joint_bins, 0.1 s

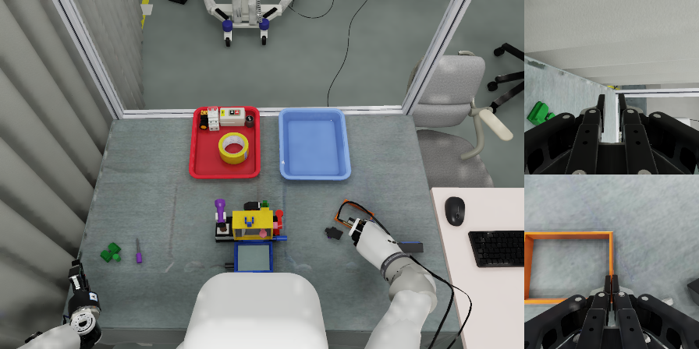R joints -54 -29 88 -51 -27 40 11, 501 -372 23, 43 -26 -87, -51 -86 1, 5. L joints 0 74 -59 -102 63 -37 55, 324 500 164, 87 43 -25, 28 0 96, 16. Camera -14 -23 1292, 49 0 -87, 1 -100 0

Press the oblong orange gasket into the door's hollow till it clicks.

127 125 128 122 127 132 128 0 128 131 128 120 130 125 120 60
